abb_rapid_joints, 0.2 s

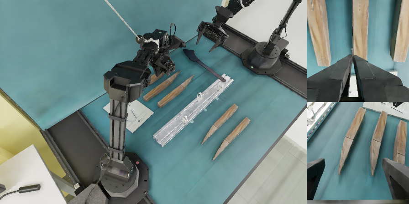R joints -71 1 48 82 73 -150, 200 -192 150, -22 92 -31, 93 29 21, 65. L joints 31 24 -9 0 76 29, 239 72 112, -1 2 -100, -100 -3 1, 0. Camera -211 496 792, 42 -37 -83, -66 -75 0
T_ROB_R: MoveAbsJ [-71.0,1.1,48.4,82.4,72.8,-150.2], vmax, fine, tool0;
T_ROB_R: g_MoveTo 64.6;
T_ROB_L: MoveAbsJ [30.8,24.1,-9.0,0.1,76.4,29.2], vmax, fine, tool0;
T_ROB_L: g_MoveTo 0.3;

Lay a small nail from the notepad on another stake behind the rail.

T_ROB_R: g_MoveTo 65.6;
T_ROB_L: MoveAbsJ [29.5,26.3,-12.8,0.2,78.0,28.0], vmax, fine, tool0;
T_ROB_L: g_MoveTo 0.0;
